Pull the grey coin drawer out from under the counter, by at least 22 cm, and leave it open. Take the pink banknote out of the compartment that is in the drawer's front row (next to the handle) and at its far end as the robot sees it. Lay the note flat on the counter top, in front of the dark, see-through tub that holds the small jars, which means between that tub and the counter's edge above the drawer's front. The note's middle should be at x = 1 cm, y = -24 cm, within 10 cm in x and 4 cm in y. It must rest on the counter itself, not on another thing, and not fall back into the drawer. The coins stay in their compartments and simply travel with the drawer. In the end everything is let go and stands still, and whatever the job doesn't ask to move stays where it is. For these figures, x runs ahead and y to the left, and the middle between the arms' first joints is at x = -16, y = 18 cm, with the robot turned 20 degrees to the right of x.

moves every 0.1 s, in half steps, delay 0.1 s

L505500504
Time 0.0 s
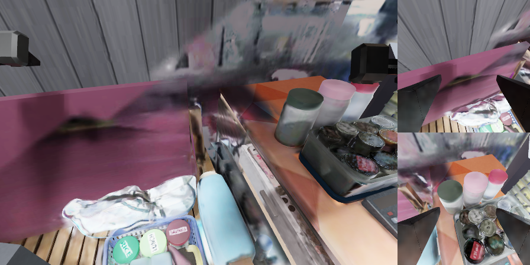C540 R591545346507564576600500491087 L393544367509563577599498490086

L519502519502502495500
L542506537503502487500
L565512557502504481500
L591518568501504475500
L615526576501506470500
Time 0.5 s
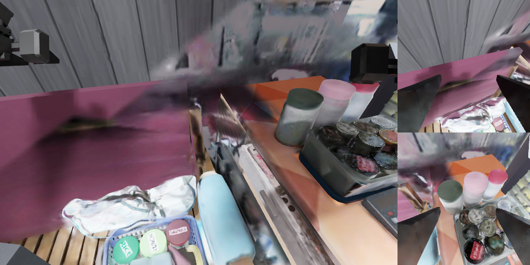C540 R591545346507564576600500491086 L402547376516561577599489488086

L642536575499508467500
L666548570496510462500
L690560555494510458500
L710574536491512455500
L724588511486514455500
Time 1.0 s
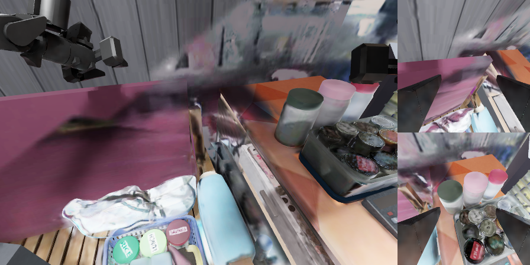C540 R591545346507564576600500491086 L443560392540555574589458483086

L730602483482516455500
L730612454477516456500
L726618423475518456500
L707624396472518458500
L689626374469518462500
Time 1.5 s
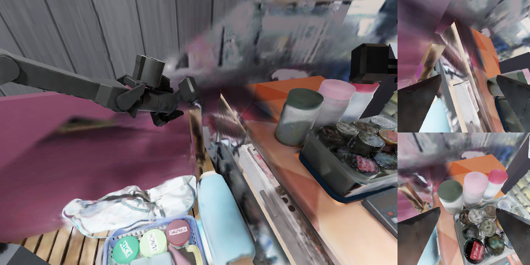C540 R591545346507564576600500491086 L499588382567547558565426484086

L665626357469518466500
L636620349468518469500
L608612350470518473500
L582600361471516479500
L561586374476514483500
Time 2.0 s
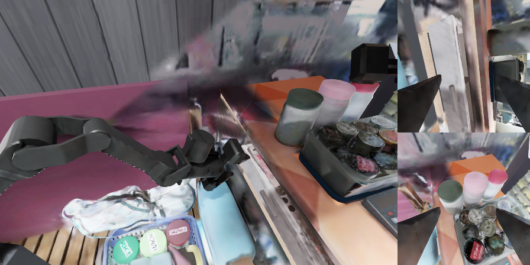C540 R591545346507564576600500491086 L534620346585539536542409499086

L543568395479510486500
L525550422484508490500
L513528455490504494500
L506506486
hold
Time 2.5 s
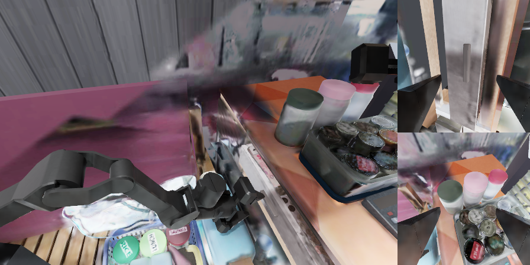C540 R591545346507564576600500491086 L542633325590535525534406509086

hold
hold
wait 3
R494506501498500501500 L510506506500500500466
R485514501496498500500 L518512509500500500466
R482516500496498500500 L524512512500500500480
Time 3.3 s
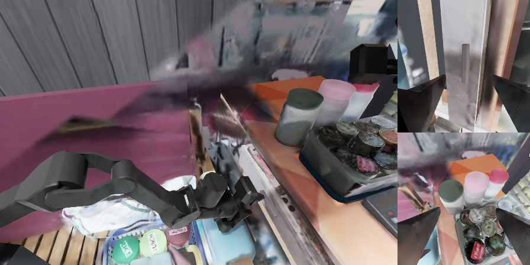C540 R590546346506565576600500492086 L543633326591534525533406509061

R484518499495498498500 L523514510
R485516501496498500500 L521512510
R483516502494498501500 L521512510500500500483
R480518501494498501500 L524510508500500500485
R480518501494498501500 L527510504
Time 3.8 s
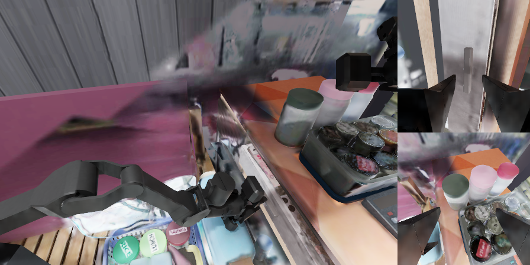C540 R585550346504568573600500494086 L549637329591534525533406510036

R482518500493498499500 L522508504
R480518501493498499500 L517508503501500502494
R480518501495498498500 L513506503501500502491
R480518501496498500500 L509504500
R480520501494498501500 L503502501500500500490
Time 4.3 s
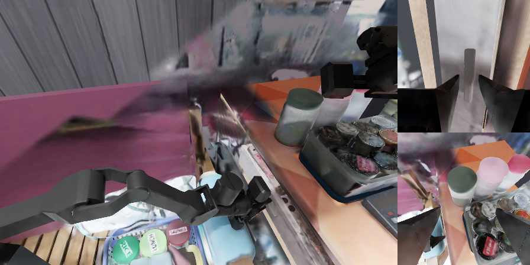C540 R580555346503572569600499496086 L553639330590535525534406509030

R479518502494498501500 L500500500500500500490
R479518502493498499500 L499502498500500500489
R480518501493498499500 L497502499500500500490
R480518501496498500500 L495502498500500500485
R480518501496498500500 L492500497500500500487
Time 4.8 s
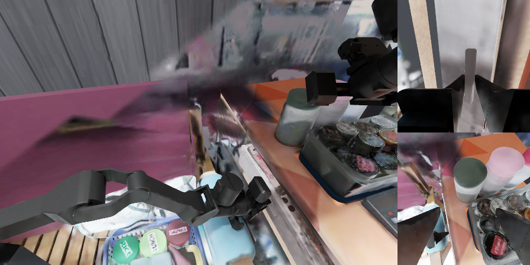C540 R575560346502576564600499498086 L553639330590535525534406509013

R480520501494498501500 L482502496500500500487
R480520501494498501500 L475500495500500500487
R480518501494498501500 L470502490
R479520502493498499500 L471502492
R479520502493496499500 L470502490
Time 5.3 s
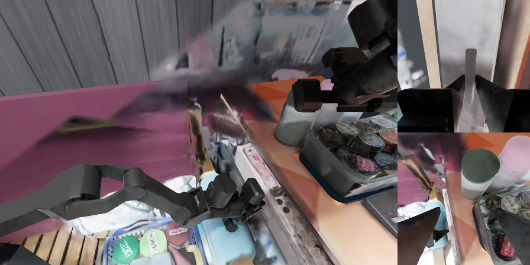C540 R570565346500580560600500500086 L548639328590535525534406509013

R480518501496498500500 L473502491
R480516501496498500500 L471500492
R479518499494498501500 L471500492499500503490
R479520502493498499500 L471500492
R480518501494498501500 L473502491
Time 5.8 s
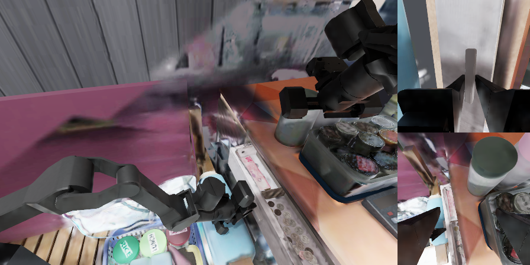C540 R564570347499583556600500503086 L541639327590536525535407509013

R480516501494498501500 L473500491
R481518503494498501500 L473498491
R479518502495496498500 L471500492
R479518502496496500500 L472498494
R479518502494498501488 L471500492
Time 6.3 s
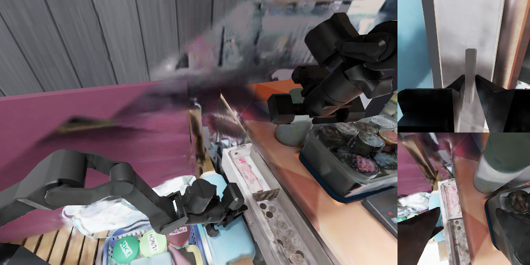C540 R559575347498586551600500505086 L534639325590536525535407509013

R480518501494498501488 L471498492498500501490
R480518501494498501500 L472498490
R480518501494498501505 L474498493
R479518502494498501491 L473498491
R479518502493498499493 L471498492
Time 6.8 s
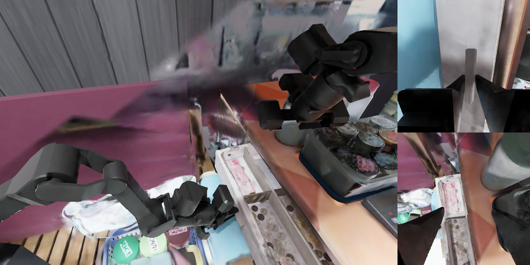C540 R554580347496589546600501507072 L527640323589537525536407510013

R479518502493498499500 L471498492500502500490
R481518503496498500500 L474496493
R480518501496496500491 L473498491
R479518502494496501493 L473498491500500500490
R477518503494498501500 L471498492
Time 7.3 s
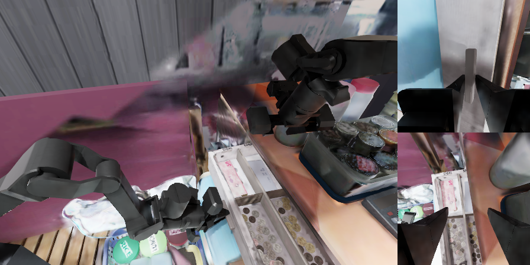C540 R549585347496591541600501509059 L520640321589538524537407510013

R479516502494498501500 L473498491
R480518501494498501491 L473496491
R479518502494498501492 L473496491500500500490
R479518502495498498500 L471498492
R479516502496496500500 L473496491
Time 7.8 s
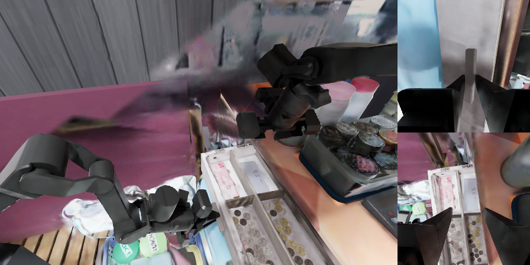C540 R544590347495593535599502511050 L513640319589539525537408510013

R480518501494498501493 L473496491500500500490
R479518502494498501495 L473496491
R477518503494498501500 L474496493
R479518502494498501500 L474496493
R481518503496498500500 L474494493500500500490
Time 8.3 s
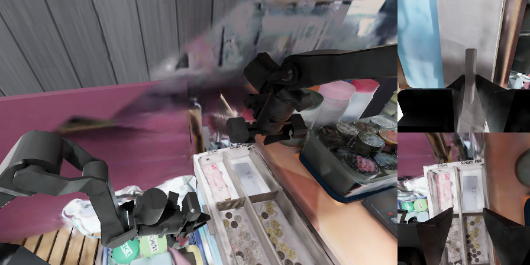C540 R539594348494595530599502513046 L506640317588539525538408510013

R481518503495498498500 L473496491
R479518502494498501500 L473494491
R479516502494498501500 L473496491
R480516501494496501500 L476496492
R481514503496496500500 L478494493
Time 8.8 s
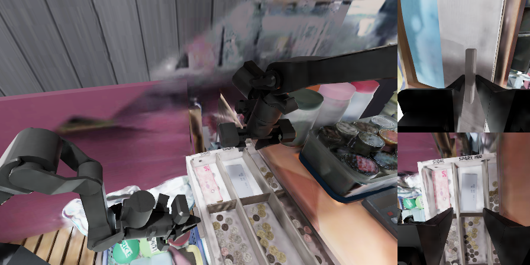C540 R534599348493597525599503515045 L499640316588540525539409510013

R487510502 L487494496
R492508502497500499500 L494494496499502498520
R494506501 L499492498499502498520
R496504500 L495488498500502500526
R496502500 L490492498499500503507
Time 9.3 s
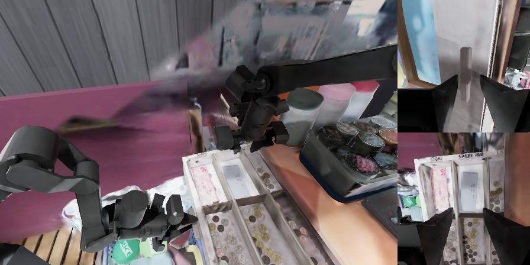C540 R531602348493597522599503516045 L496638315589539524538408510034

R498502501498500501500 L488492495
R498502501 L489492497
L492492497499500503506
L493492499499500503506
R498498501 L493492499
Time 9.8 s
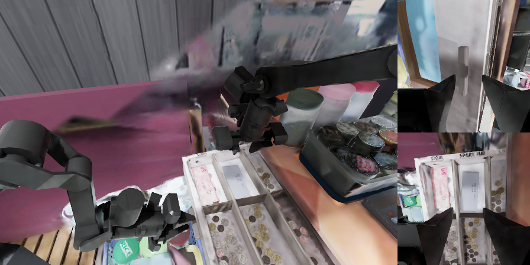C540 R531603348493598521599504516045 L494636314588541524539409511043

L494492496499500503500
R498500501 L495494498
L495494498
L494494496499500503500
R498500501 L495492498
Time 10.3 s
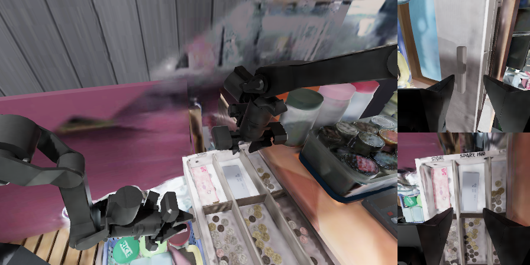C540 R530602348493597521599504516045 L493635314587542524541409512045

L493494499500500504500
R497502499 L493494499
L492494497
L495492498499500503500
L496494497
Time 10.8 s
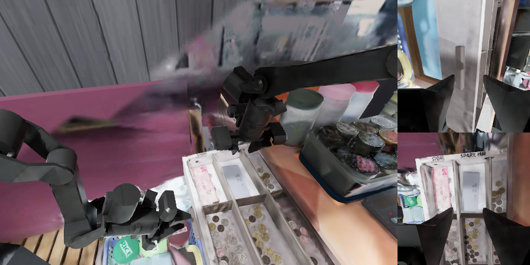C540 R530603348493597521599504516045 L491633313586545523543410512045

hold
hold
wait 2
R495506503497498499500
R479516511494496501500
R457530517487494502500
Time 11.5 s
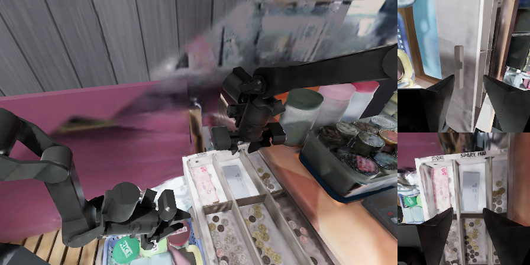C540 R529604348493598520599504516045 L491632313586545523544411512045

R439546522483492502500
R430558520481492498500
R430570516479492499500
R435574509479492499500
R445572501482494500500
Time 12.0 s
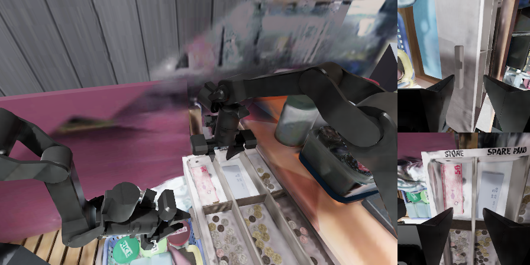C540 R514618353492600504597507522045 L491632313586545523544411512045

R457560500487496500500
R474538498491498500500
R489516497
hold
hold
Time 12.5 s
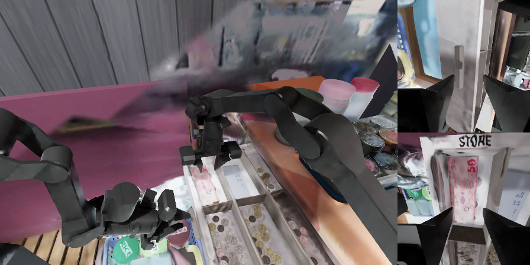C540 R507628352492600495597509523045 L491632313586545523544411512045

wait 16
R498512501
R501524502500500504500
R501530502
R503532501498500505500
R499528503498500505500
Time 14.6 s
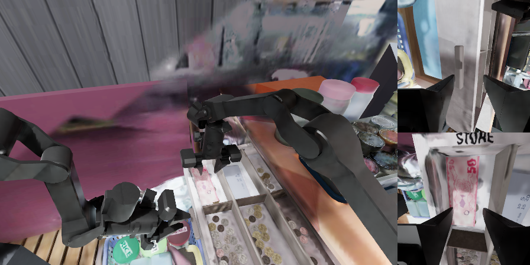C540 R507632352490599495597511523045 L491632313586545523544411512045

R501532502498500505500
R501532502498500505500
R501528502
R502528499
R502528499
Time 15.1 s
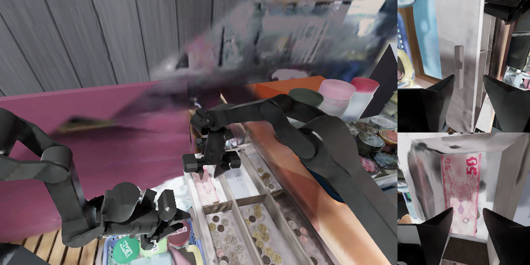C540 R507639353486599494596515522045 L491632313586545523544411512045

R502524499
R502520499
R500516500498498505500
R497512499497498508500
R495508498497500508500
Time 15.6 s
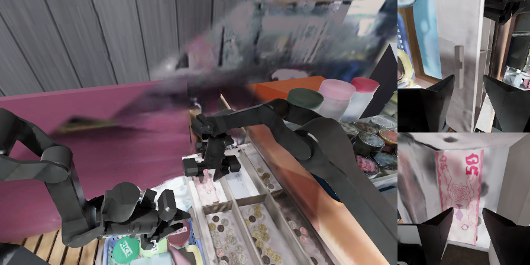C540 R507644352484598493596517523045 L491632313586545523544411512045

R491506496
R488504495
R484502495
R489492497
R495482498
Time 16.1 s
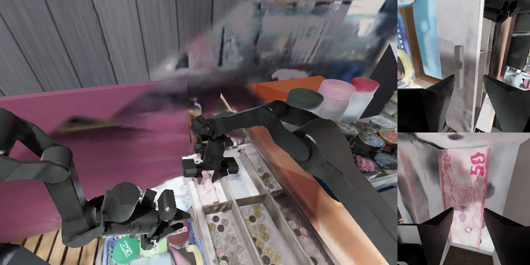C540 R505645352482598493596519523045 L491632313586545523544411512045

R495474498499500503493
R496468500499500503493
R497480499
R489480497500498504496
R494480496500498504492
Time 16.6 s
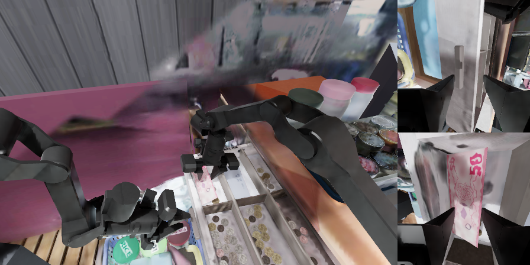C540 R505640352481598492595520522037 L491632313586545523544411512045

R489474497498498510493
R488476495496500513500
R493484499495500516491
R490492498496500518500
R487498496497500515490
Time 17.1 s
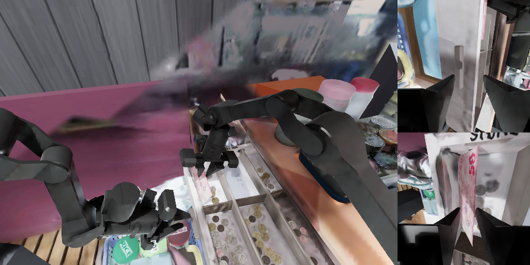C540 R502635351471595490593530521020 L491632313586545523544411512045

R484502495497500513500
R487500497499500507482
R495498498499500503491
hold
hold
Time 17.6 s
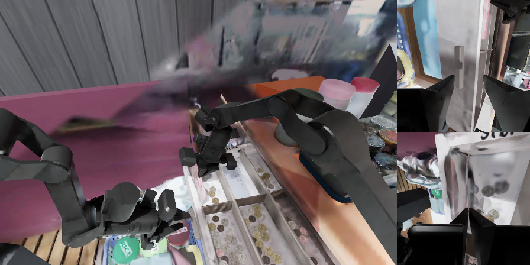C540 R500635351465593488590537521000 L491632313586545523544411512045

hold
hold
R504490500503500496500
R509480500503500492500
R511472499503500489500
R514472502503500487500
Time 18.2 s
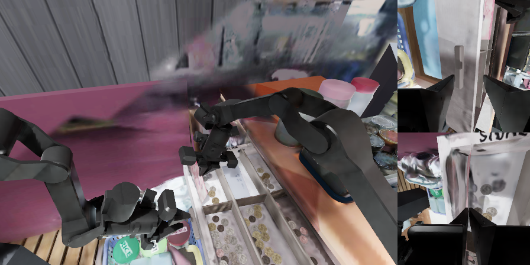C540 R501632351468594489592534521000 L491632313586545523544411512045

R513474500503500487500
R512472501503500487500
R509474500503498489500
R509474500503500489500
R509472500502500490500
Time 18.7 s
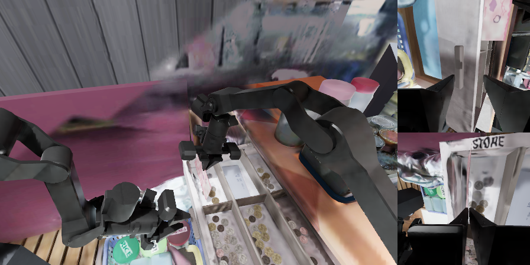C540 R504625351477597491594524522000 L491632313586545523544411512045

R509472500502500490500
R509470500502500490500
R509472500503500489500
R504482500504500494500
R503494501
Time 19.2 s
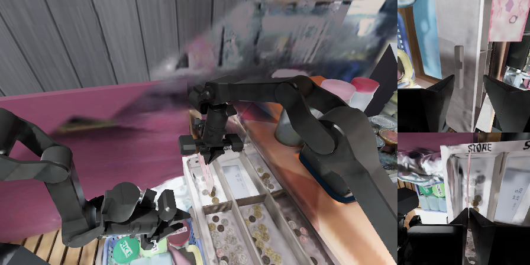C540 R506618351485599493596516523000 L491632313586545523544411512045

hold
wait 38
R507496501
R533484503
R566470502501500497500
R597458500502500495500
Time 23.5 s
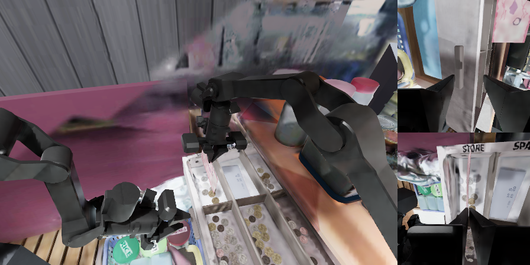C540 R510616351486599494596515523000 L491632313586545523544411512045

R620450492504500494500
R635450478504500494500
R642454461502500495500
R639462447501500493500
R627470437501498493500
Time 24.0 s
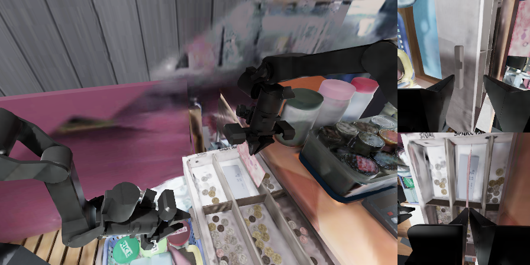C540 R541603346490599496597511522000 L491632313586545523544411512045

R609478433501498493500
R589488436
R566494448500500496500
R539498467
R515498486
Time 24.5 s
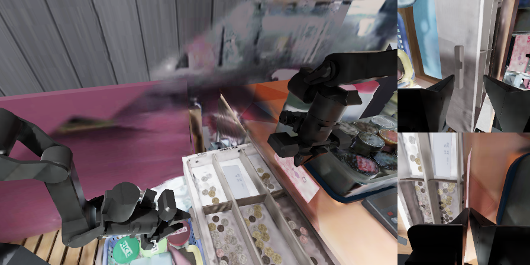C540 R564598331494600496597507523000 L491632313586545523544411512045

R504500498
hold
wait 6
R507510501
R513520503
R510518502
